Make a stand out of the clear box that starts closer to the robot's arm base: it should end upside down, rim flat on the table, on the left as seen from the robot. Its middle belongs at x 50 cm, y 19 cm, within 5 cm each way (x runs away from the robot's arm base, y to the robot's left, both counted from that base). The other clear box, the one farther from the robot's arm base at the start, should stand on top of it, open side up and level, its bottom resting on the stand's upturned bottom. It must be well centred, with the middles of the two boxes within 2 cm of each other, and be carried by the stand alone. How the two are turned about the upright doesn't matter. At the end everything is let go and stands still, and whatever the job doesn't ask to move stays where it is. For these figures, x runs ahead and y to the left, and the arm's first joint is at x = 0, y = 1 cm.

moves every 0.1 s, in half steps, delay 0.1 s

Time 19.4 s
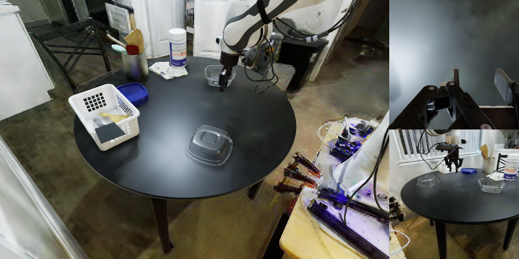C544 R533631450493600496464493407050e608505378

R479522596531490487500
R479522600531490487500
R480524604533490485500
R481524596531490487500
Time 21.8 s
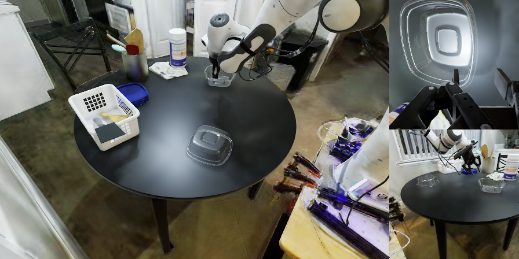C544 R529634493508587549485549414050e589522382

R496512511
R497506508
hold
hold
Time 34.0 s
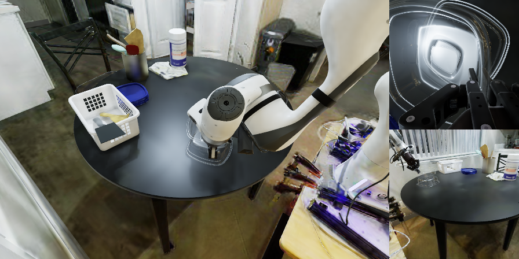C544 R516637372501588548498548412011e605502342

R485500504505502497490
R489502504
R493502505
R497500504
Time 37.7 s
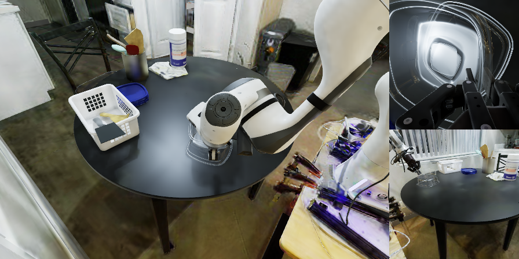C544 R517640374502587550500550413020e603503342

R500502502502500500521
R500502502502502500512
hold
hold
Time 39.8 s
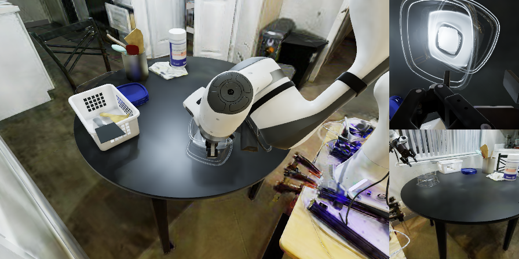C544 R513621363499586552498552414071e612498342

R523498494495500491500
R517498493495500493500
R513496496
R508494499
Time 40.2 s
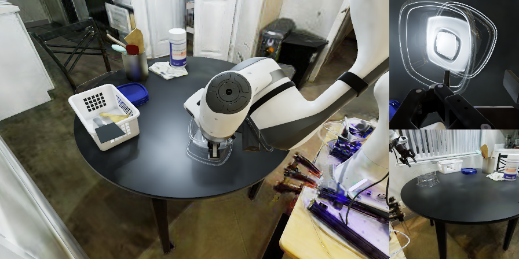C544 R515621362502586550500550414071e613498342

R504494501
R504498501
hold
hold
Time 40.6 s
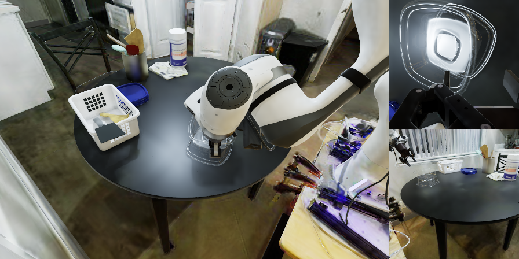C544 R516620363502587550500550413071e613497343

hold
hold
hold
hold
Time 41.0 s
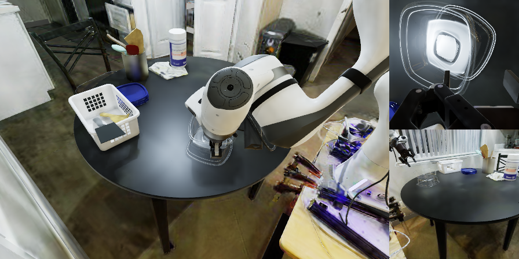C544 R516620362503587550500550413071e614497343

hold
hold
hold
hold
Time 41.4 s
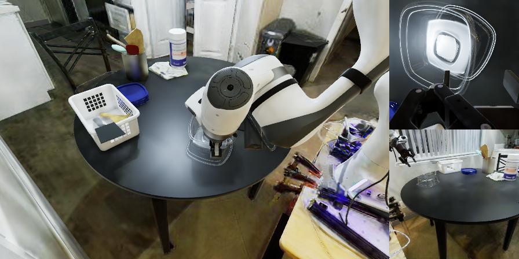C544 R516620362503587550500550413071e614497343

hold
hold
hold
hold
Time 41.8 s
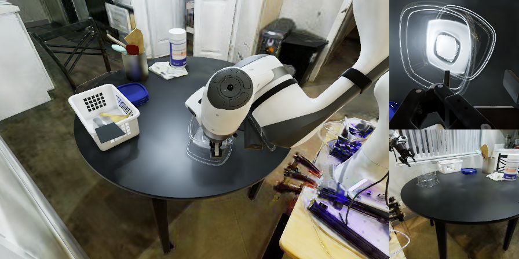C544 R516620362503587550500550413071e614497343

hold
hold
hold
hold
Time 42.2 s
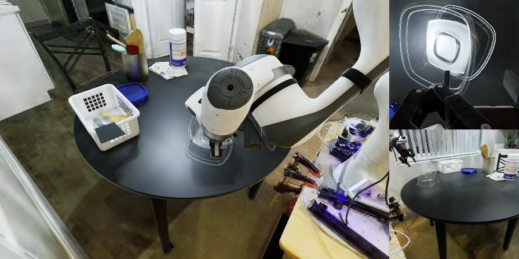C544 R516620362503587550500550413071e614497343

done
